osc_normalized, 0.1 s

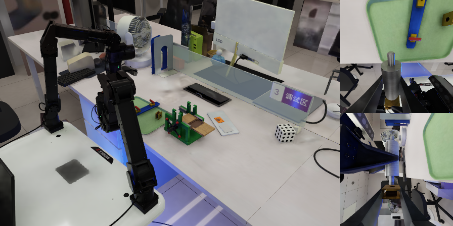R 217 183 130, 60 80 -1, -1 -1 -100, 32. L 284 186 130, -2 0 -100, -11 -99 0, 30. Camera -377 -765 754, 61 57 -55, 68 -73 0

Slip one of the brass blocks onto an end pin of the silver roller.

[0.020, 0.001, 0.002, 0.002, -0.001, 0.005, 1.00, 0.000, 0.000, 0.000, 0.000, 0.000, 0.000, 1.00]
